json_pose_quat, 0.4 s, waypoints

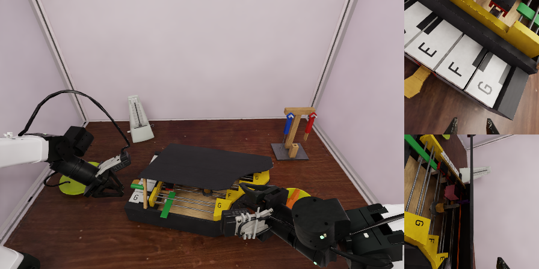R 137 -104 213, 77 59 -23, 34 -7 94, 43. L 244 239 96, 1 -68 -74, -93 -28 24, 28. Camera -163 -8 630, 78 -1 -62, -2 -100 -1
{"right": {"position": [0.137, -0.104, 0.213], "rotation": [0.199, 0.437, 0.651, 0.588], "gripper": 0.043}, "left": {"position": [0.244, 0.239, 0.096], "rotation": [0.298, 0.773, -0.520, 0.208], "gripper": 0.028}}

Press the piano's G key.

{"right": {"rotation": [0.200, 0.438, 0.651, 0.588], "gripper": 0.044}, "left": {"position": [0.249, 0.251, 0.124], "rotation": [0.306, 0.756, -0.532, 0.229], "gripper": 0.034}}
